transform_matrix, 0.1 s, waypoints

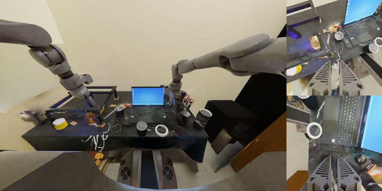R 359 -239 145, -2 -6 -100, 99 11 -2, 21. L 218 376 261, 24 -9 -97, -38 -93 0, 33. Base. Camera -236 26 613, 86 0 -51, 0 -100 -1
right matrix: -0.110 0.994 -0.016 0.359 0.992 0.109 -0.058 -0.239 -0.056 -0.023 -0.998 0.145; gripper: 0.021
left matrix: 0.896 -0.375 0.237 0.218 -0.363 -0.927 -0.094 0.376 0.255 -0.002 -0.967 0.261; gripper: 0.033
base: 0.000 0.000 0.000

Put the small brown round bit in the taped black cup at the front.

right matrix: -0.071 0.997 -0.020 0.358 0.997 0.070 -0.042 -0.235 -0.041 -0.023 -0.999 0.131; gripper: 0.020
left matrix: 0.899 -0.373 0.229 0.217 -0.361 -0.928 -0.096 0.377 0.248 0.004 -0.969 0.261
